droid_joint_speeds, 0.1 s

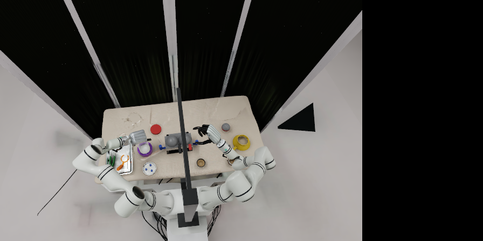R joints 33 -89 9 -77 -111 95 26, 339 -90 312, -9 99 -9, 48 12 87, 91, tips -22 69 140, -32 145 150, -43 76 115, -55 77 96, -72 81 90. L joints -58 -57 12 -74 125 54 -9, 411 254 144, 0 0 -100, 26 -97 0, 89, tips 15 69 140, 28 143 154, 28 82 89, 43 83 79, 60 85 70. Camera -151 24 1340, 51 -3 -86, -9 -100 -2

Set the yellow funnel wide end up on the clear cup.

[-0.11, 0.33, -0.12, 0.01, 0.00, -0.07, 0.04, 0.11, 0.000, 0.000, 0.000, 0.000, 0.000, 0.000, 0.000, 0.000, 0.000, 0.000, 0.000, 0.000, 0.000, 0.000, 0.000, -0.09, 0.25, 0.03, -0.12, 0.02, 0.06, -0.13, 0.10, 0.001, -0.009, 0.006, 0.000, 0.000, 0.000, 0.000, 0.000, 0.000, 0.000, 0.000, 0.000, 0.000, 0.000, 0.000]
